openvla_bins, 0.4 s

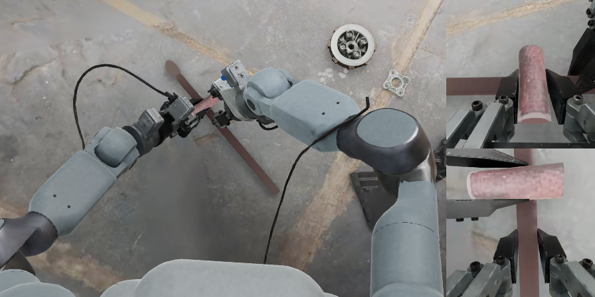R -14 -69 1471, -36 16 92, 74 -55 39, 20. L -47 -106 1458, 61 -38 69, 63 76 -15, 26. Camera 1442, 0 -20 -98

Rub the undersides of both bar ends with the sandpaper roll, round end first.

128 128 128 128 128 128 0 131 132 127 128 128 128 0
